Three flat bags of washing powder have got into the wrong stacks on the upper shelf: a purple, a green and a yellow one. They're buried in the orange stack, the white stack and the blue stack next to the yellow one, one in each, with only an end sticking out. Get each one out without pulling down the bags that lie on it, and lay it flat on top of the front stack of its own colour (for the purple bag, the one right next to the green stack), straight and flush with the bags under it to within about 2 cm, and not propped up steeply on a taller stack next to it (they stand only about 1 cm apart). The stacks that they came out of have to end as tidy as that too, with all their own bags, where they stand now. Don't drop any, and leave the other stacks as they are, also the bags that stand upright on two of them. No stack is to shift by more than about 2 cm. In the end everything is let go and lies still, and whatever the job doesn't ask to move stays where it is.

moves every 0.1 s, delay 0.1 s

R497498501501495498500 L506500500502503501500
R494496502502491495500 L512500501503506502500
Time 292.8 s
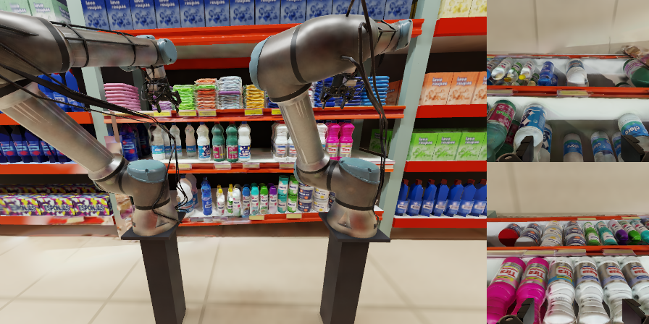C515 R614497483501588548400499504088 L407497490500589546400499501087

R493494503503488494500 L516500501504507503500
R491493503503485493491 L519499502505509504500
R489492504504483492491 L521499502506510504500
R490492504504484492491 L521499502506510504500
R489491504504483491490 L522499501506510504493
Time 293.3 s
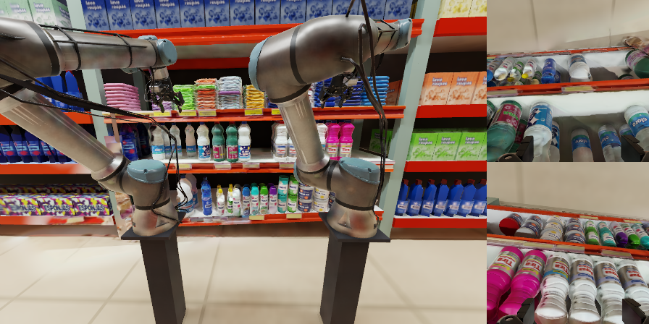C515 R612495484500586550400505492085 L411497491501587550400496509087

R489491504504483491493 L522499501506510504493
R489492504504484492500 L521499501506510504493
R489492504504483491491 L522499501506510504490
R489492504504483491492 L522499502507510504494
R489492504504484491494 L521499502506510504500
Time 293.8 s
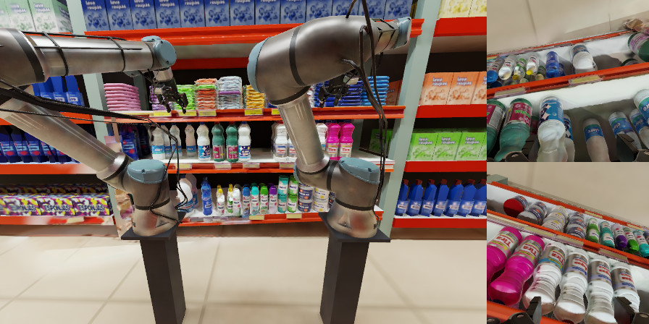C515 R609493485499584554404514476075 L418497491503584555402491519080

R489492504505484491491 L522499502507510504500
R488492504505483490494 L523499501507510505500
R489492503505484491500 L521499501506509504500
R489492503505484490491 L522499501506509505500
R489491504505483490495 L523499501506510505500
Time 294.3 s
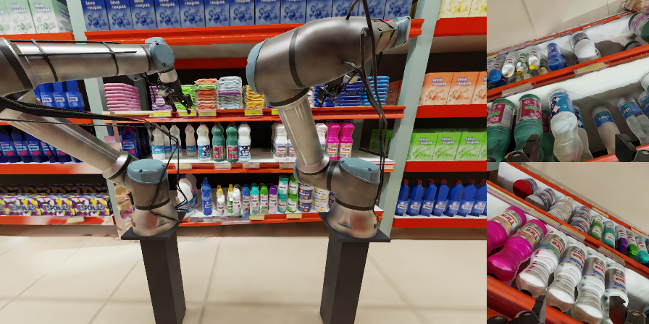C515 R606490486498582557411525461066 L424497491505580560405485528078

R489492504504484491500 L521499501506509504500
R489492504504484490491 L522499502507510504494
R489491504504484490494 L523499502507510505494
R489491503505485490500 L521499502507509504494
R489491504505484490491 L522499501507509505490
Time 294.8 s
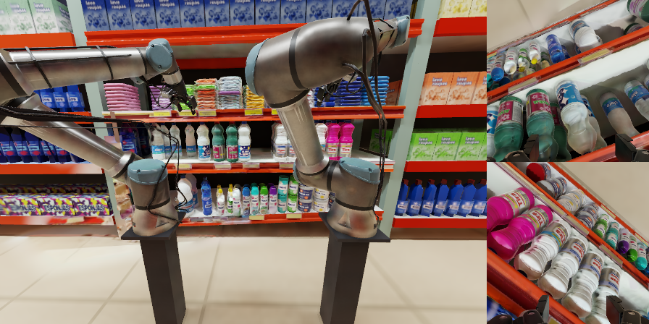C515 R602488487496580560422535448060 L431497492507576564409479536077

R488490504505484490494 L523499501507509505494
R489492504505485490500 L521499501506509505500
R489492504505484490491 L522499501507509505495
R489492504505484489494 L522499501507509505500
R489492503505485490500 L521499501507509504500
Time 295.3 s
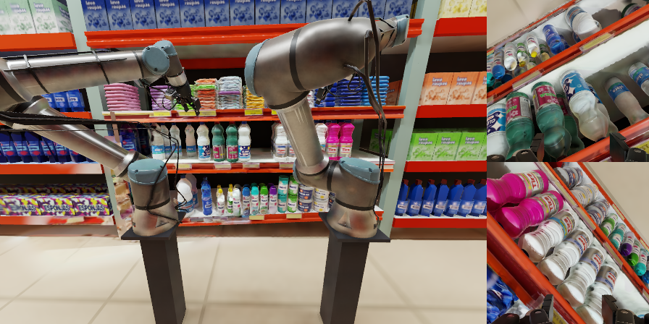C515 R599486488494577563435545439053 L437497492510572568414471542069

R489492503505485490491 L522499502507509505495
R488491503505484489494 L523499502507509505500
R489492503505485490500 L521499502506508505500
R489492504505485489492 L522499501507509505500
R489491504506485489494 L523499501507509505500
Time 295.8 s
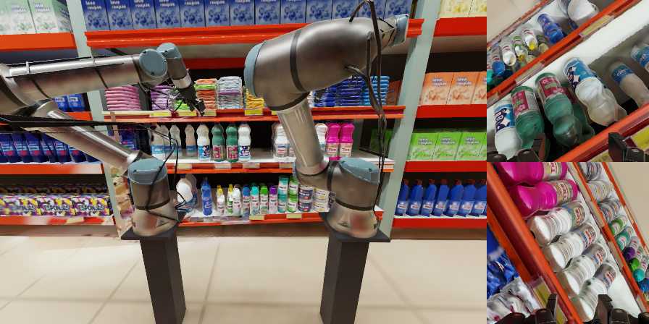C515 R596483489492575566451555432044 L444497493513568572420464548066

R489492504506486490500 L521499501507508504500
R489492504506485489491 L522499501507508505500
R488491504506485489494 L523499501507509505500
R489492503505486489495 L521499501507508505500
R489492503506486489491 L522499501507508505494
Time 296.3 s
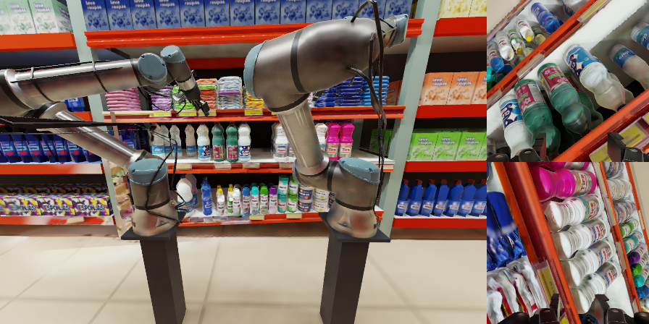C515 R593481491490572569469563429038 L451497493516563576426457552065

R489492504506485488494 L523499501508508505494
R489492503506486489500 L521499501507508505494
R489492504506486489492 L522499501507508505490
R488491504506485488495 L523499501508508505494
R489492503506486489500 L521499501507508505500
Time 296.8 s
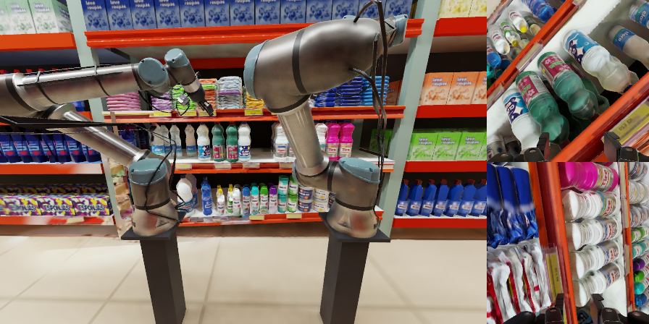C515 R590478492488569571487570430030 L457497493519559579433449554059

R489491504506486488491 L523499502507508505495
R488491504506486488494 L523499502508508505500
R489492503506487489495 L522499502507507505500
R489492503506487488491 L522500501508507505500
R488492503507486488494 L523500501508507506500
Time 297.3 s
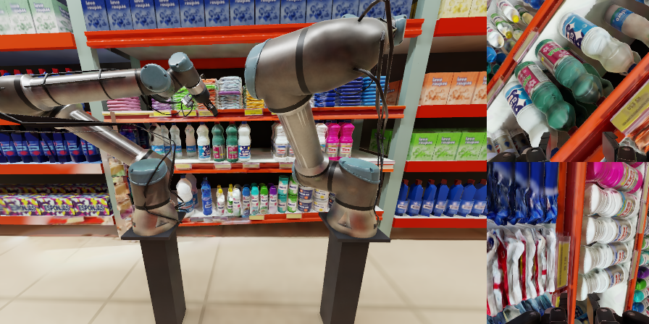C515 R587476493486566574506575434022 L464496494523554581441441555055

R489492503506487489500 L522500501507507505500
R489492504507487488492 L523500501508507505500
R488491504507486488494 L523500501508507505500
R489492504507487489500 L522500501508507505500
R489491503507487488491 L522499501508507506494
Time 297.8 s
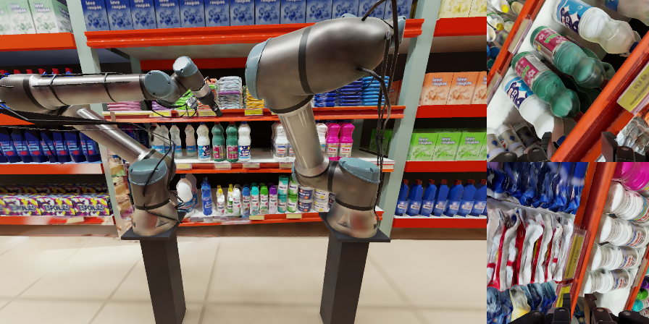C515 R584473494484563576524577441016 L470496494526548584448434554054

R488491503507487488494 L523499501508507506494
R489492503506488488495 L521499501507507505494
R489492503507487488491 L522500501508507505490
R488492504507487487494 L523500501508507505494
R489492504507488488500 L522500501508506505500
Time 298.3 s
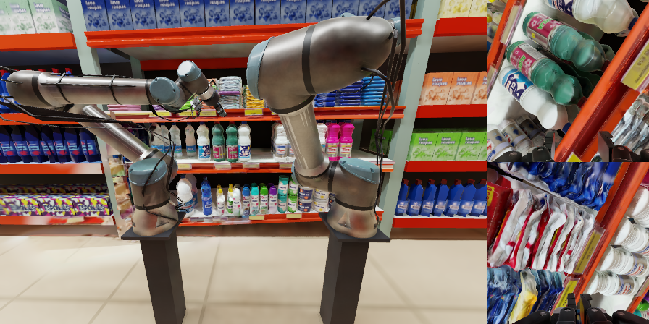C515 R581471495481560578541577451008 L477496494530543585456427552048

R489492504507488488492 L522500501508506505495
R489492504507488487495 L523500501508506506500
R490493504507488488500 L521499501508506505500
R489492504507488488500 L522499501508506506500
R489492504508488487500 L523499501509506505500
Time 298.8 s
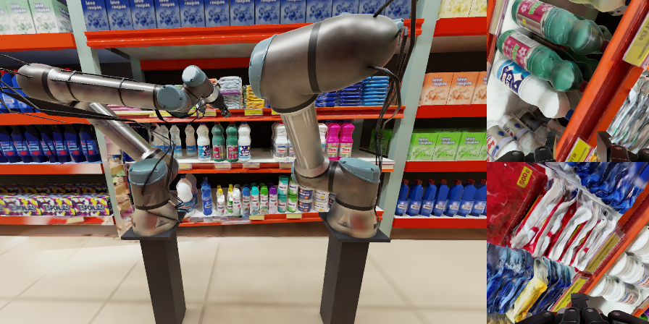C515 R578468496479557580556574462001 L484496495533537587463421549044

R489492503507488488500 L522500501508506505500
R489492503508488488500 L522500501509506505500
R489492504508488487500 L523500501509506505500
R489493504508489488500 L521500501508505505500
R489493504508489488500 L522499501508505505500
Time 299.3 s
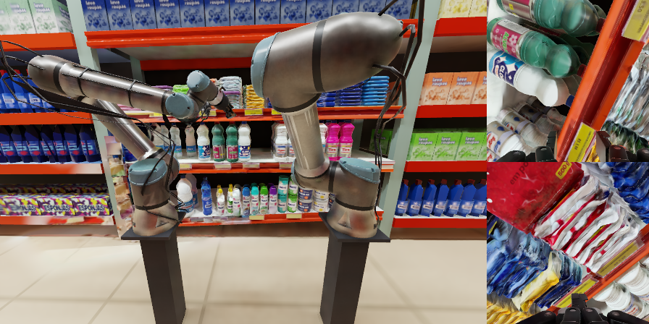C515 R575466497477553581569568476000 L490496495537531587470415543043

R489492504508489488500 L523499501508505505500
R489492503507489488500 L522498501508505505500
R490493503507490488500 L523497501508505505500
R490493503507490489500 L523495501508505505500
R490493503507490489500 L523494501508504504500
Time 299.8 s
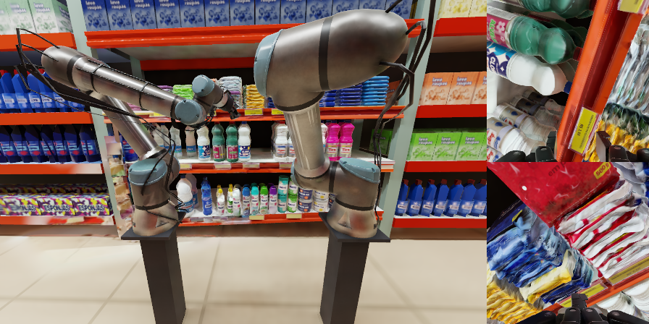C515 R572464498474550583579560489000 L497495495540526588477410537043

R491494503506492490500 L521493501507504504500
R492495503506492491500 L521492501506503503500
R492495503506493491500 L521491501506503503500
R493495503506493492500 L522489501506503503500
R493495502506493492500 L522488500506503503500
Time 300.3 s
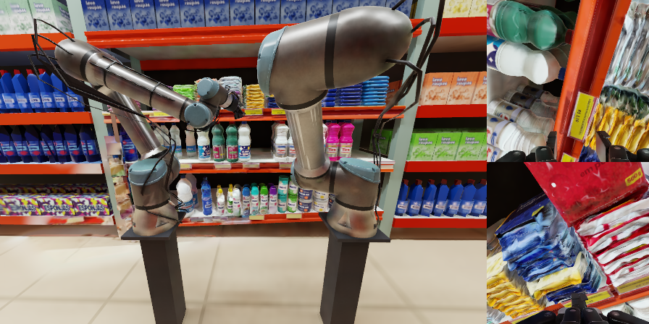C515 R569462499472547584586551500000 L503494496543522588482407532043

R493495502505494493500 L521489500505503503500
R495497501505494493500 L520488500505503502500
R496498501504495493500 L520488501505503502500
R498499501504495493500 L521487501504502502500
R499500501504495494500 L521486501504502502500
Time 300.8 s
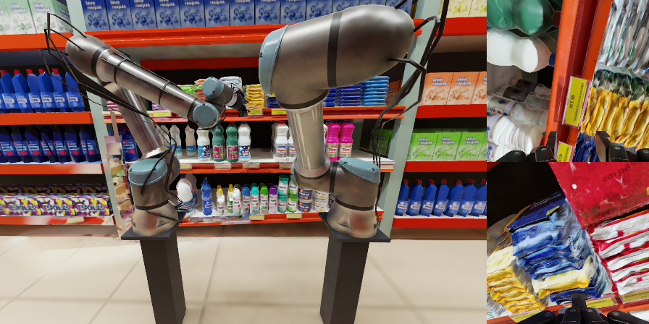C515 R568460499470545584589544508000 L509490496545518588486405527043

R499500501504495494500 L521485501504502502500
R500500500505495494500 L521485501504502502500
R500500500505495494500 L521485501505502502500
R500499500505495493500 L521485501505502502500
R500500500505495493500 L521485501505502502500
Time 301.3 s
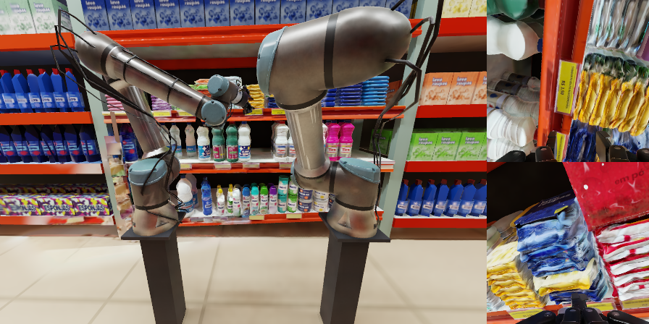C515 R567460499469543585591538514000 L516486496546515587488403523043

R500499500505495493500 L521485501505502502500
R499500500504495494500 L522485501505502502500
R499500500504495494500 L521485501504502502500
R499500500504495494500 L521485501504502502500
R500500500505496494500 L521485501504502502500
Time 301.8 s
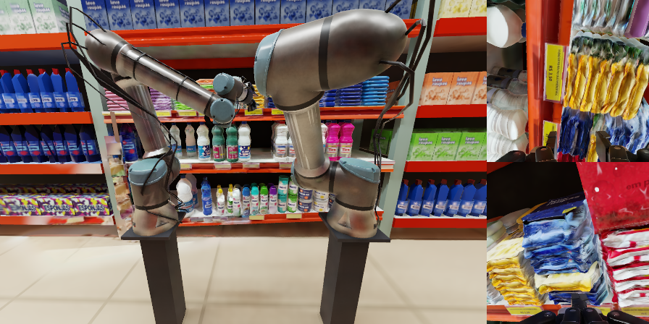C515 R567460500467542585593531520000 L522482496548512587491402518043

R500500500505496494500 L521485501505502502500
R500500500505496493500 L521485501505502502500
R500499500505495493500 L521486501505502502500
R500499500505495493500 L521486501505502502500
R500499500505495493500 L521486501504502502500
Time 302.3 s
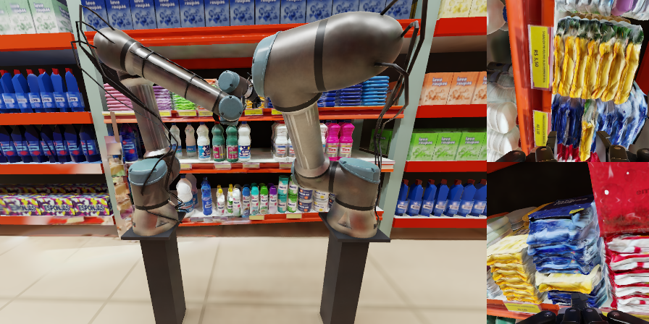C515 R567460500466540585594523526000 L528478496549509587493401514043

R500500499505496494500 L521485501504502502500
R500500499505496494500 L521485501504502502500
R500500499504496494500 L521485501504502502500
R500500500504496494500 L520486501504502502500
R499500500504496494500 L518487501504501502500
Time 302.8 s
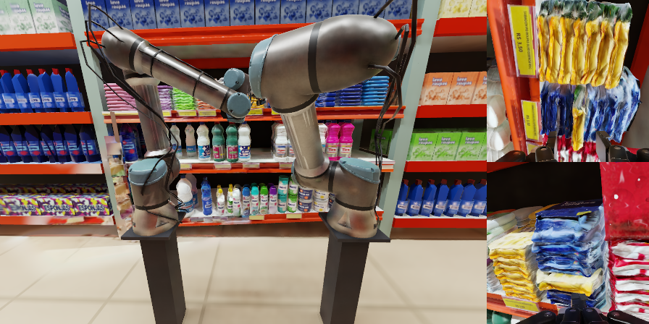C515 R567460499465538586594516531000 L534473497551506586496401510043

R499500500504497495500 L516489501504501502500
R499500500503497496500 L515490501504501501500
R500500500503497496500 L513491501503501501500
R500500500503497496500 L512491501503501501500
R500500500503498497500 L511492501
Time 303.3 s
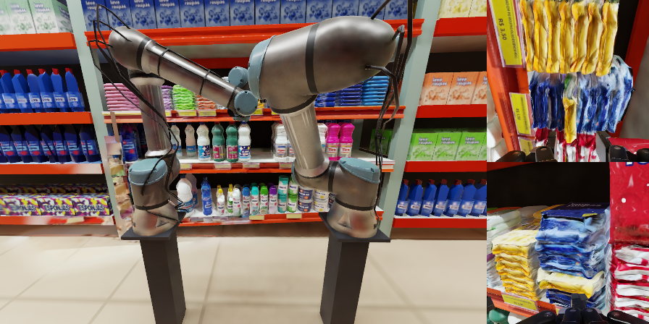C515 R567460499464537586593510535000 L539470497552504585498400506043

R500500500503498497500 L510492500
R500500500502498497500 L510493500502501501500
R500499500502498497500 L509494500
R500500500502498498500 L508495500
L507495500502501501500
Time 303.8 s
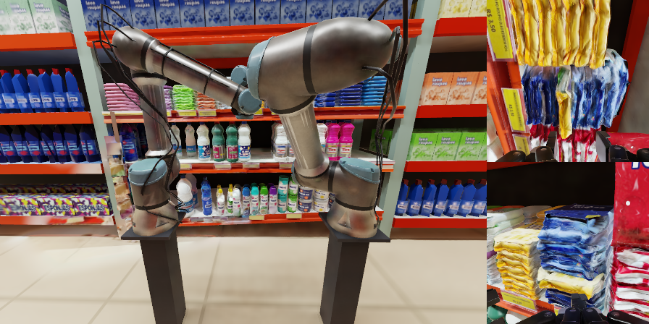C515 R567460500463536586593506537000 L542468497553503585499400504043

R500500500501499498500 L506495501
L506496501
R500500500501499498500 L505496501
L505496501
L504497500501500500500
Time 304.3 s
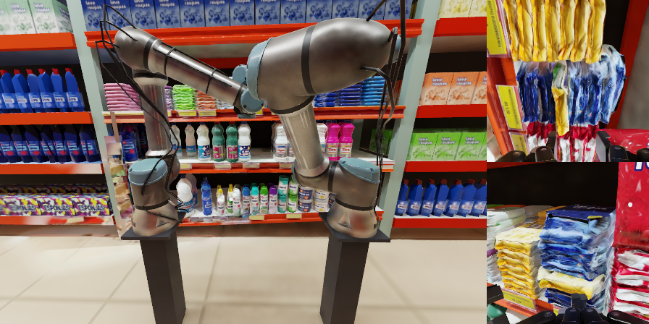C515 R567460500463535586592503539000 L544467497553502585500400503043

L504497500
R500500500501500499500 L504497500
R500500500 L504497500
L504497500501500500500
R500500500501499499500 L504497500
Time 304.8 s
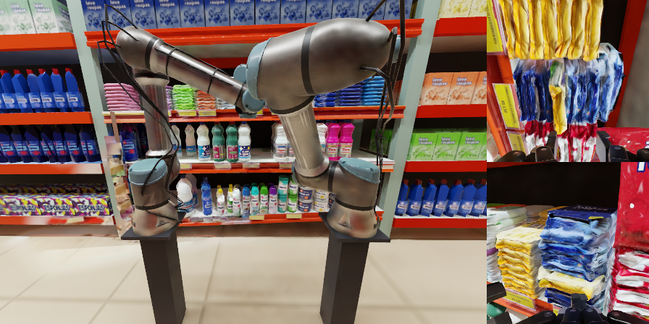C515 R567460500463535586592502539000 L545466497553501585500400502043

L504497500
L504497500501500500500
R500500500501499499500 L504497500
L503498500
L503498500
